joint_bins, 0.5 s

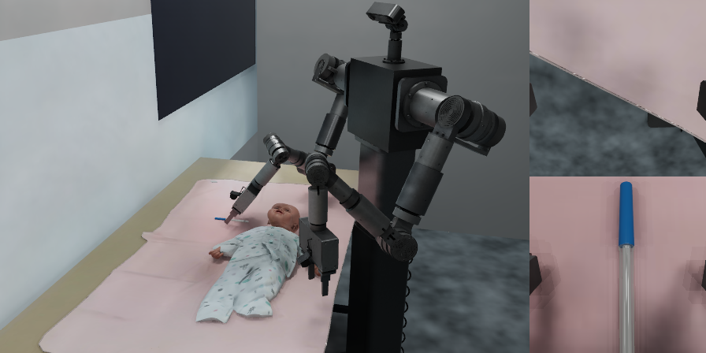R joints 118 -102 -110 -89 -31 95 46, 493 -215 25, 51 -33 -80, -54 -84 0, 80. L joints -116 -87 106 -110 -13 135 -21, 445 423 94, -3 1 -100, -2 -100 -1, 80. Camera 1019 1623 870, -31 -89 -34, -94 33 0

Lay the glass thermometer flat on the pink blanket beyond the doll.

130 133 121 130 134 131 135 73 128 128 128 128 128 128 128 255
